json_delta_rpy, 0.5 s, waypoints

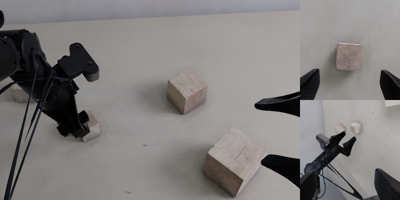R 217 -149 282, 51 67 -54, -61 -16 -78, 69. L 391 140 79, 13 -23 -97, -86 -51 1, 74. Camera -18 12 686, 59 -3 -81, -5 -100 0

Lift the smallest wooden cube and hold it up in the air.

{"right": {"position": {"x": 4.9, "y": 16.0, "z": 6.7}, "rotation": {"roll": 5.8, "pitch": 4.9, "yaw": 1.3}}, "left": {"position": {"x": 6.6, "y": -8.7, "z": -20.9}, "rotation": {"roll": 0.0, "pitch": -0.2, "yaw": -1.9}, "grip": 0.74}}
